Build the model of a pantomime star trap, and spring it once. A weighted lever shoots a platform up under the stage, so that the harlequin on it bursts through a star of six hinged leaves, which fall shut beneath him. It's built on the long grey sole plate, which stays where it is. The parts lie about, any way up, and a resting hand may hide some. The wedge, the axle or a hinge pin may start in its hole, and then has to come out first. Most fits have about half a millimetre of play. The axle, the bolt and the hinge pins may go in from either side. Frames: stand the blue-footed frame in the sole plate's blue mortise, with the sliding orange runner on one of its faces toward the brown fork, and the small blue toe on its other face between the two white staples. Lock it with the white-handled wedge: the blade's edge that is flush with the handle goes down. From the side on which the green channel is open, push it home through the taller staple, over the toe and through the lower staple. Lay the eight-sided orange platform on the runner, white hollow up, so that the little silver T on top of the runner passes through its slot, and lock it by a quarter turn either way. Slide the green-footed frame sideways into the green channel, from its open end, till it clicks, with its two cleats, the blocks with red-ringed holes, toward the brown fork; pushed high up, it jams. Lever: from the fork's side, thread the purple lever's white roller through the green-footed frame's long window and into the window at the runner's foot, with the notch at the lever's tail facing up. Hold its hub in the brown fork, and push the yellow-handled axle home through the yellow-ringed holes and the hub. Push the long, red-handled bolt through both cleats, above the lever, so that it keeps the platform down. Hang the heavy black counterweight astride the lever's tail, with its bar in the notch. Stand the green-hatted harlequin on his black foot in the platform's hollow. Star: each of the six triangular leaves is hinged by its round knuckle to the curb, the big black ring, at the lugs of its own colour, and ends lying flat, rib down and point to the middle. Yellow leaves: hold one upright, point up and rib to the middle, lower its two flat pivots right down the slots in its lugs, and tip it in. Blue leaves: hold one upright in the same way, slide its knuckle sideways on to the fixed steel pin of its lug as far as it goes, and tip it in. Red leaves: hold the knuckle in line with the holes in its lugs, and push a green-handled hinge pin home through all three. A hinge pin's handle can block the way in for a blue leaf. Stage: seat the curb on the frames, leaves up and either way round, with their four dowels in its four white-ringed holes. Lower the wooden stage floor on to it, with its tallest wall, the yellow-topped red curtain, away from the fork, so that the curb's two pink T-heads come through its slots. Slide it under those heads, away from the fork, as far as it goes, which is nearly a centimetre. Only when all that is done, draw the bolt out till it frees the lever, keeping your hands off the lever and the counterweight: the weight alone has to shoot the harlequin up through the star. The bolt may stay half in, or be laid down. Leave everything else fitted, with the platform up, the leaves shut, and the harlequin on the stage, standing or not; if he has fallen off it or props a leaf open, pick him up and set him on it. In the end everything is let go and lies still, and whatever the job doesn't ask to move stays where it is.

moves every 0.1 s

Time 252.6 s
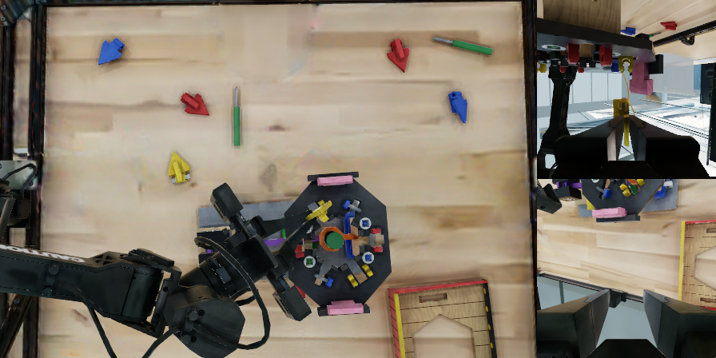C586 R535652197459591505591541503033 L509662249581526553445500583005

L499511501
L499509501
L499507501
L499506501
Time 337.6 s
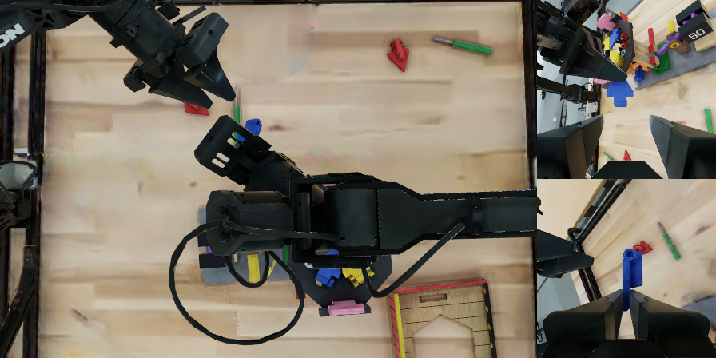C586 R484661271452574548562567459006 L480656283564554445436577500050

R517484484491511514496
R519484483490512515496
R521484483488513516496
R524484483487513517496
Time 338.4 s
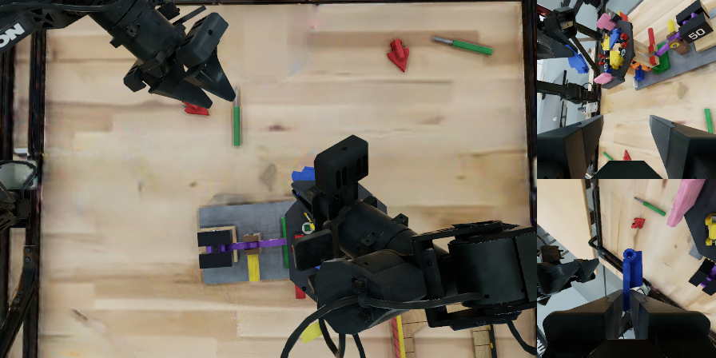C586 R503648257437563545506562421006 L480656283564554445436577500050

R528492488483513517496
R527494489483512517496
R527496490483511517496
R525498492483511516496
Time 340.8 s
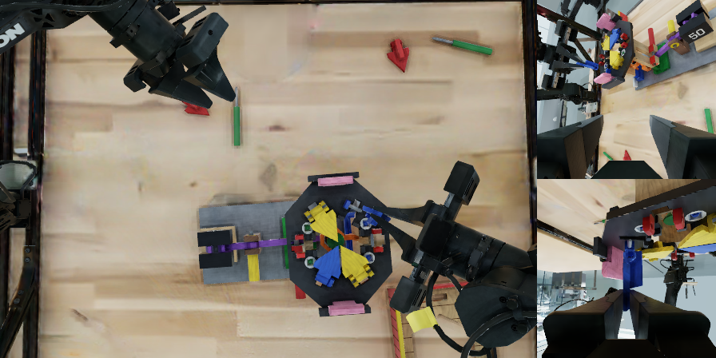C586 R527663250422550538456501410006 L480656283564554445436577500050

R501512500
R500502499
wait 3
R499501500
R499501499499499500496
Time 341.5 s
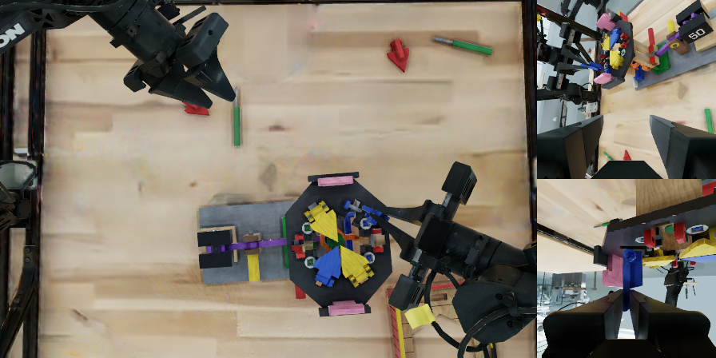C586 R527664250422549538456501410006 L480656283564554445436577500050

R499502499
R500505500
R500504500
R500503500
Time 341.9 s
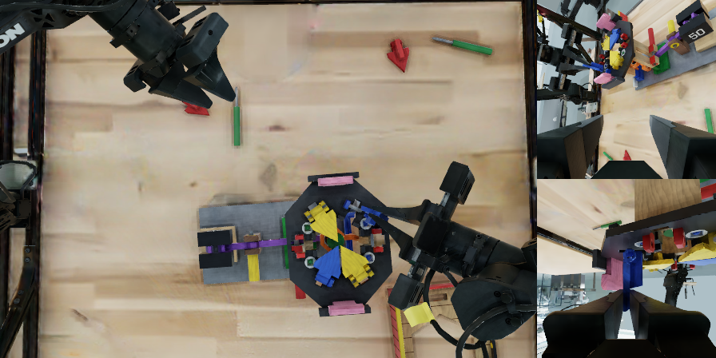C586 R527666250422550538457500410006 L480656283564554445436577500050

R500504500
R499504500
R499503500
R500503500
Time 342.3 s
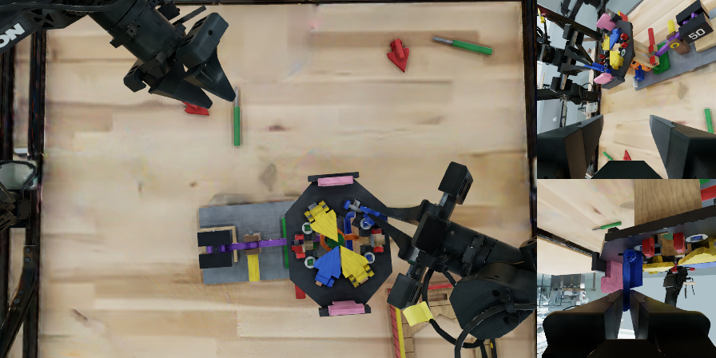C586 R527667250422550537457500410006 L480656283564554445436577500050

R500503500
R500504500
R500503500
R500503500
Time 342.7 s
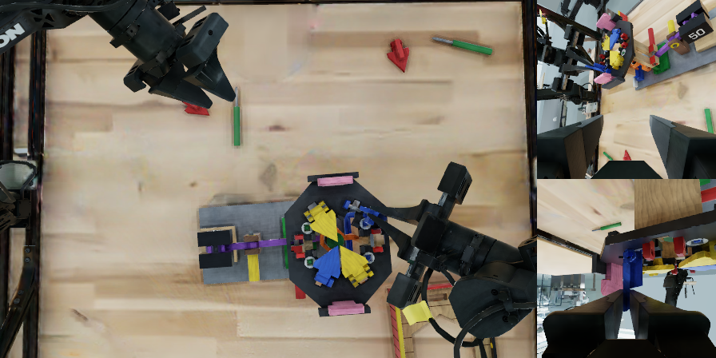C586 R527667250422549538457499410006 L480656283564554445436577500050

R500504500
R500500500
hold
hold
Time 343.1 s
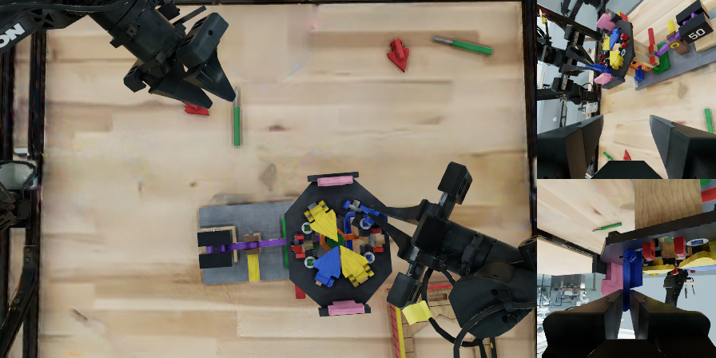C586 R527667250422550538456500410006 L480656283564554445436577500050

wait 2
R499501500
R498501499
R497500501
R497500502
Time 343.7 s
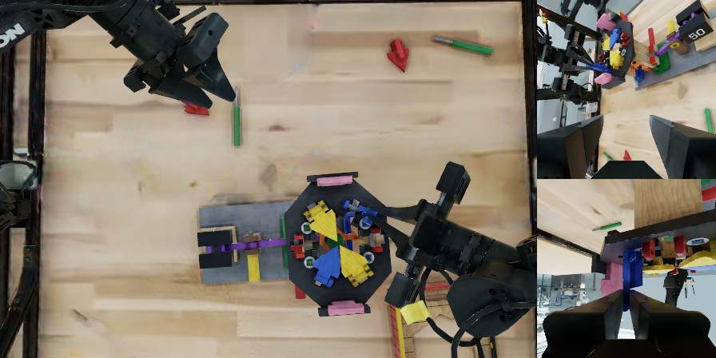C586 R526667250422549538456500410006 L480656283564554445436577500050

R496500502
R496500501
R496500501
R497500501
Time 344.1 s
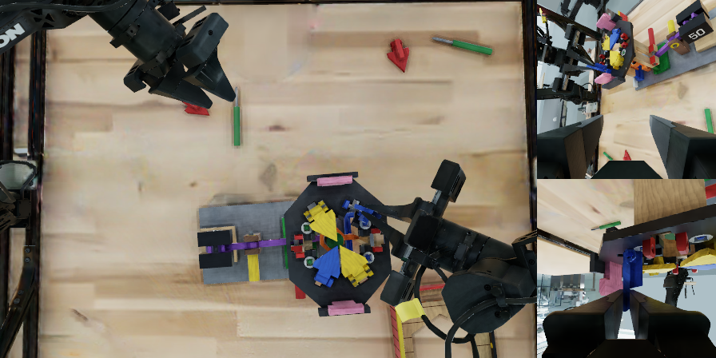C586 R525667250422550537457499410006 L480656283564554445436577500050

R497499502
R496499501
R496500502
R496500502
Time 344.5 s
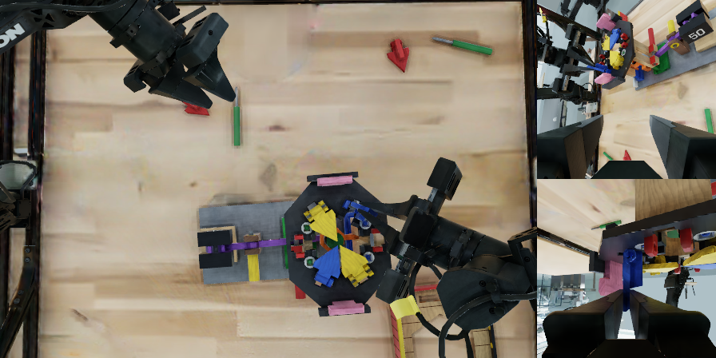C586 R524667251422550538456500410006 L480656283564554445436577500050

R496500502
R496500501
R496500501
R496499501
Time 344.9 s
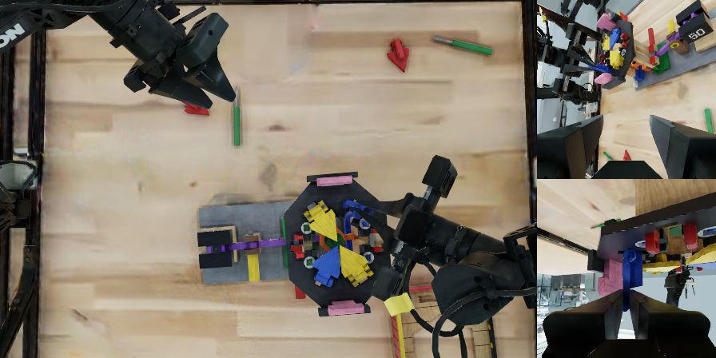C586 R522667252422550538456500410006 L480656283564554445436577500050

R497499502
R497500502
R497500501
hold
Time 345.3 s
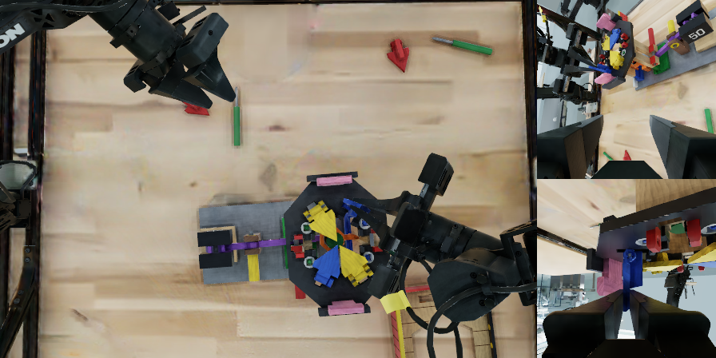C586 R521667252422550537457499410006 L480656283564554445436577500050

hold
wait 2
R500499500500500501514
R500500500500500500510
R500501500500500500507
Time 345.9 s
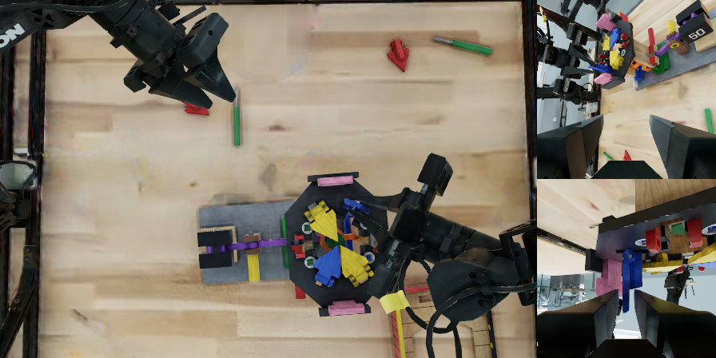C586 R521667252422550537457499410015 L480656283564554445436577500050

hold
hold
hold
R500500498500500500505
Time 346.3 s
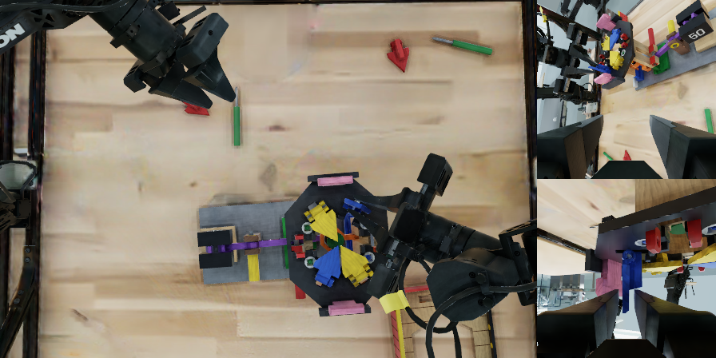C586 R521668252422550537457499410016 L480656283564554445436577500050

R499500496500500500505
R498499496
R497500496
R497500496
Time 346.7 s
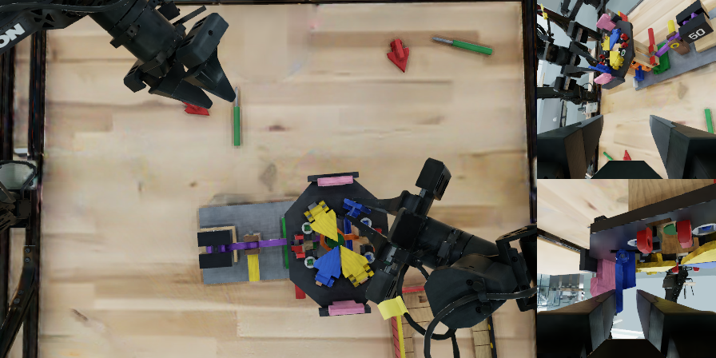C586 R520668251422550537457500410019 L480656283564554445436577500050

R498499496
R498500496500500500505
R498500496500500500505
R497499496
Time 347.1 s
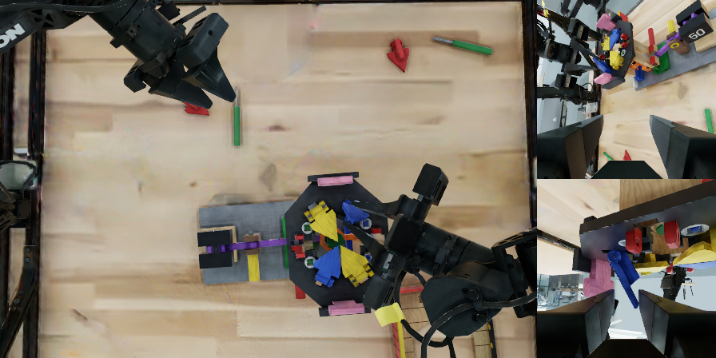C586 R520668249422550537457500410024 L480656283564554445436577500050

R497499495
R498500495
R498500496
R498500497
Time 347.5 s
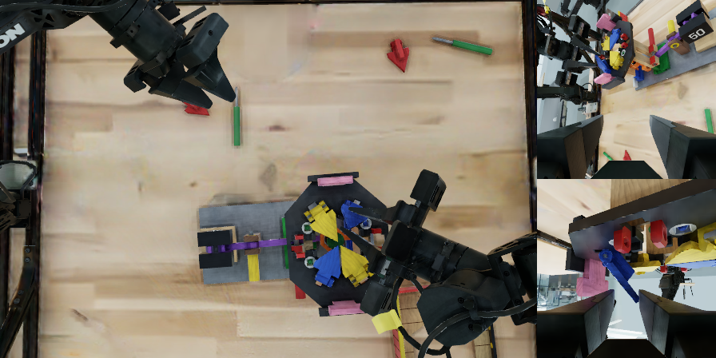C586 R519667247422550537457500410024 L480656283564554445436577500050

R497499497
R498499496
R498499495
R498500495
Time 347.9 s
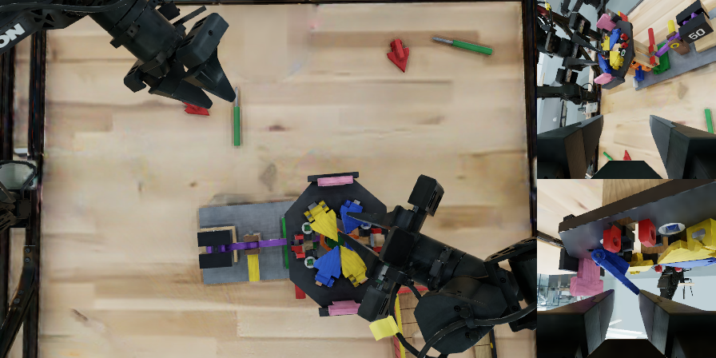C586 R518667246422550537457500410024 L480656283564554445436577500050

R497500496
R497500496
R498500497
hold
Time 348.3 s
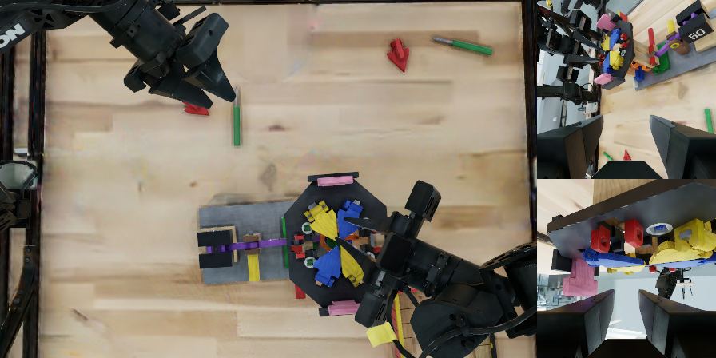C586 R517667244422550537457500410024 L480656283564554445436577500050

hold
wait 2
R500494500
R500489500
R500483500
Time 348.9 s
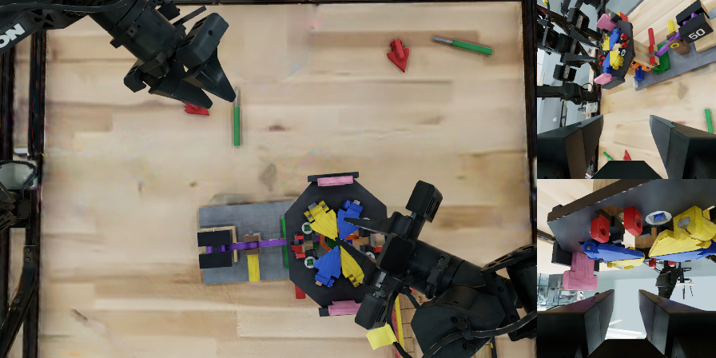C586 R517665244422550537457500410024 L480656283564554445436577500050

R500479500
R501478500
R501478500
R501487500
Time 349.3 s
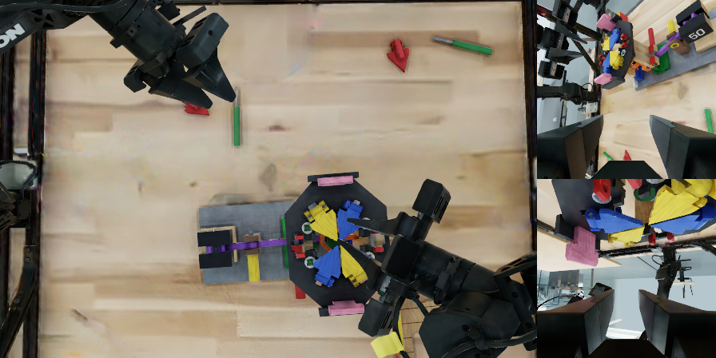C586 R517657244422550537457500410024 L480656283564554445436577500050

R500495500
hold
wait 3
R500501506500502500500
R501505524500508500500
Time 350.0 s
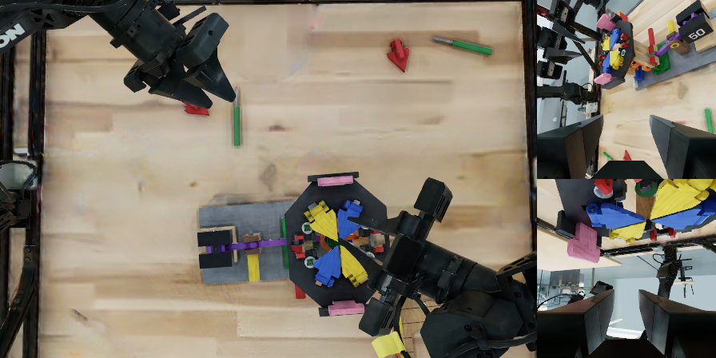C586 R517657246423550539455500411024 L480656283564554445436577500050

R504512547500514500500
R509517567500521500500
R518520580500526500500
R529521586500528500500
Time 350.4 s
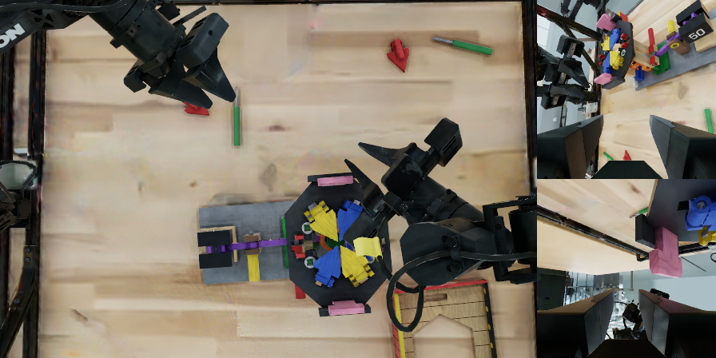C586 R523663273438550560431500428024 L480656283564554445436577500050

R539522587500529500500
R547522580500529500500
R551520569500527500500
R549517554500523500500
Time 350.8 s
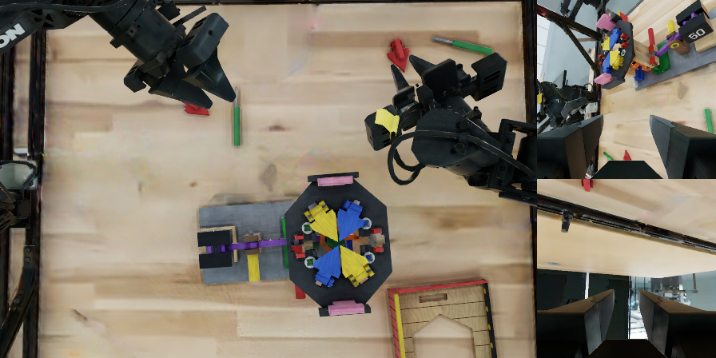C586 R542671304465550579409501460024 L480656283564554445436577500050

R540513539500518500500
R525509522500511500500
R511503509500505500500
R503500502
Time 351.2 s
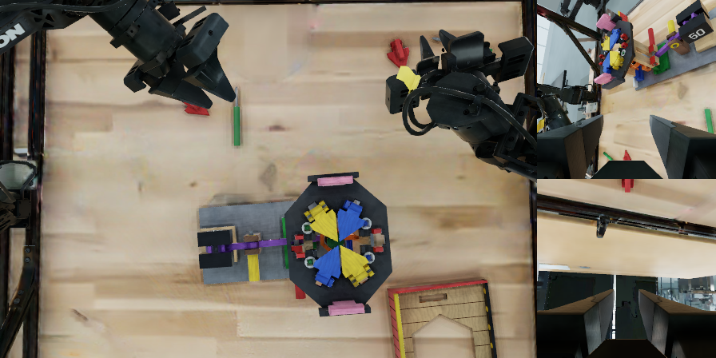C586 R551674312476550583404501472024 L480656283564554445436577500050

hold
hold
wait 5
R499503501
R496510501
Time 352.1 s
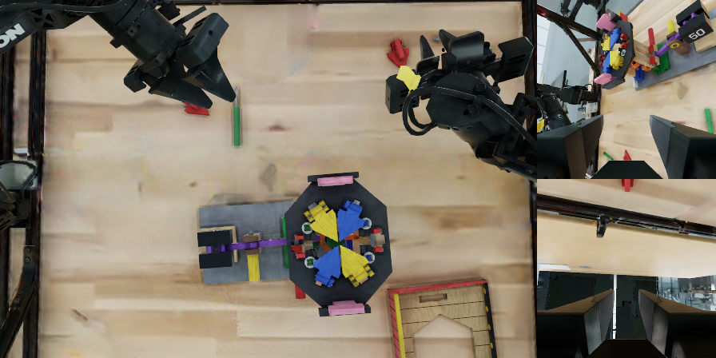C586 R550675312476550584404500473024 L480656283564554445436577500050

R493521503
R491531504
R492538504
R494541502
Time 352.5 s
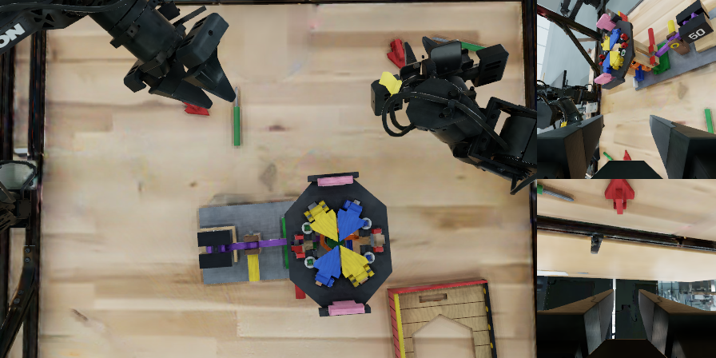C586 R547687313477550584404500473024 L480656283564554445436577500050

R497543501
R501543500
R505540498
R507535497
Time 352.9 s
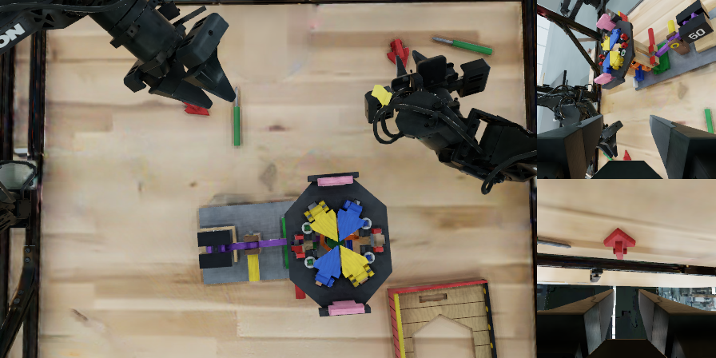C586 R548703313477550584404500473024 L480656283564554445436577500050

R508528497
R507520497
R505513497
R502506499
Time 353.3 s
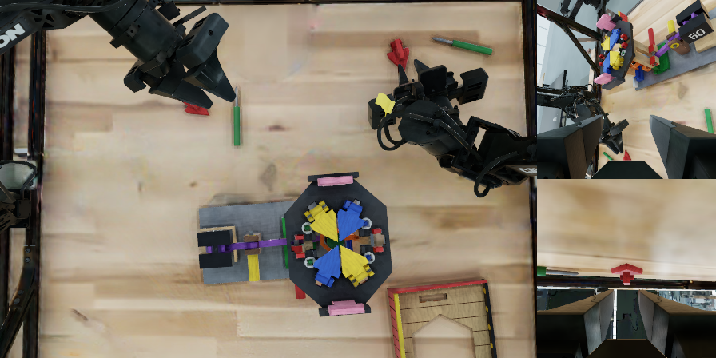C586 R551710312476550584404500473024 L480656283564554445436577500050

hold
hold
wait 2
R500501501
R499502503
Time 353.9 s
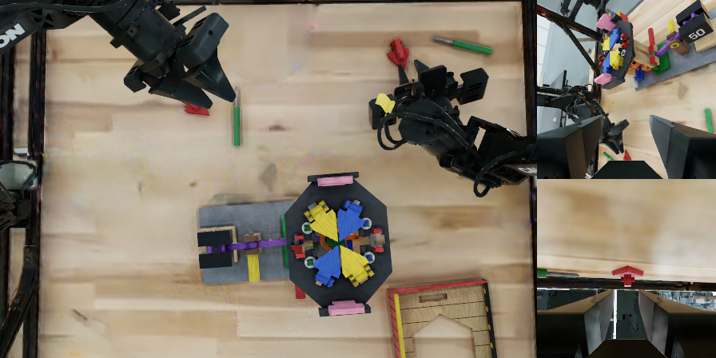C586 R551710312477550583404500473024 L480656283564554445436577500050

R498503504
R498502503
R498502503
R498502504
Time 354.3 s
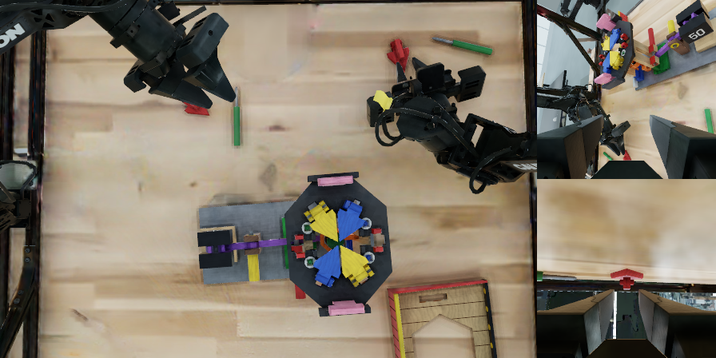C586 R550711313477550583404500473024 L480656283564554445436577500050

R498502504
R498501504
R499502504
R499502504
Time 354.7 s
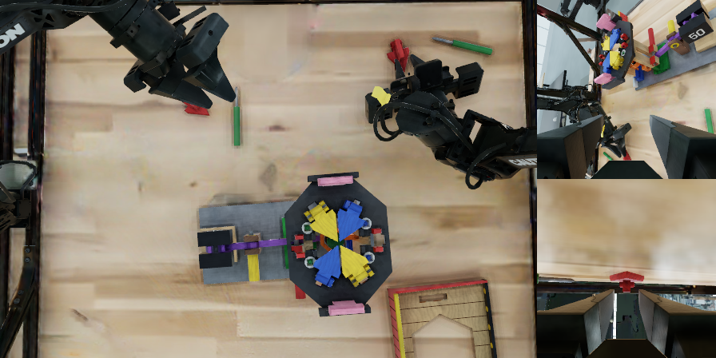C586 R550712315477550583404500473024 L480656283564554445436577500050

R498502504
R499502504
R499502504
R498502504
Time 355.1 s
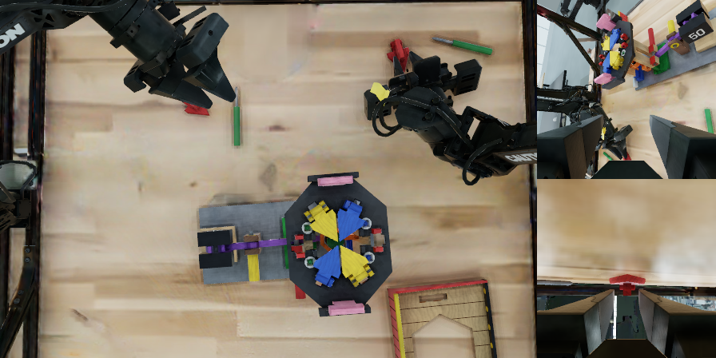C586 R550713316477550583404500473024 L480656283564554445436577500050

R498502504
R499502503
R499501502
hold
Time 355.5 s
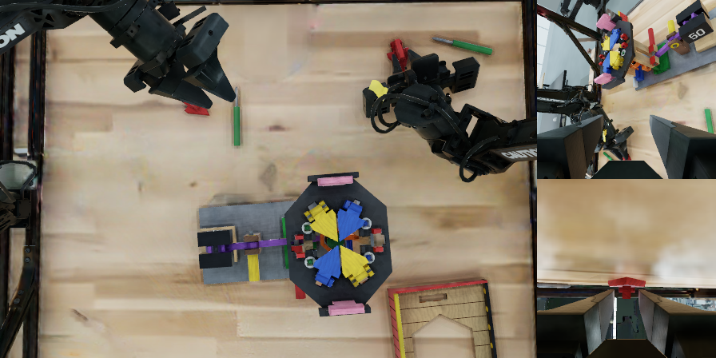C586 R549714317477550583404500473024 L480656283564554445436577500050

R500500500501500500476
R500500500501500500476
R500500500500500500487
R500500501500500500494
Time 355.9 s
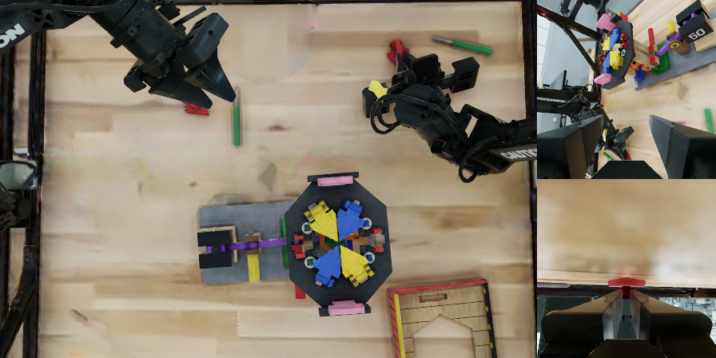C586 R549714317477550584404500473007 L480656283564554445436577500050

R500500500500500501494
R500500500500500500494
hold
hold
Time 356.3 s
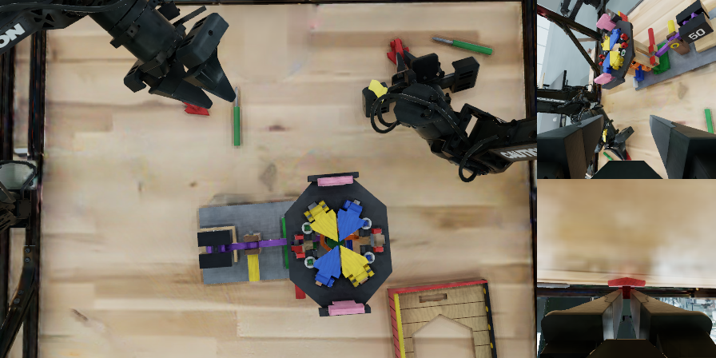C586 R549714317477550584404500473007 L480656283564554445436577500050

hold
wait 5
R500494500 L503506502504502499500
R499488500 L505511502507503497500
R499486500 L507512502508503496500
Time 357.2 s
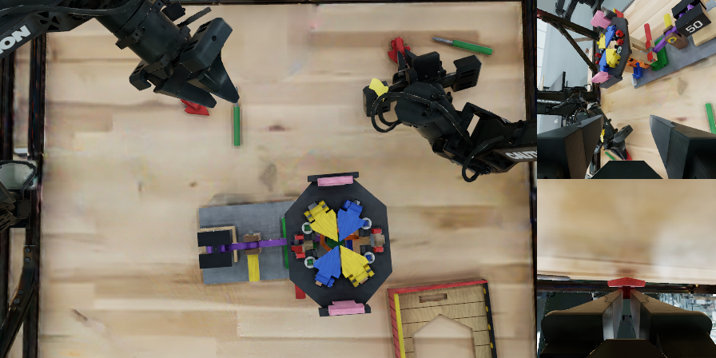C586 R549711317477550584404500473007 L481659284564555447438578506050

R497486500499500504494 L507512503508503496500
R495486499498500506494 L507512503509504496500
R493486498497499507494 L507512503510504496500
R495488498497500506494 L506511502509503496500
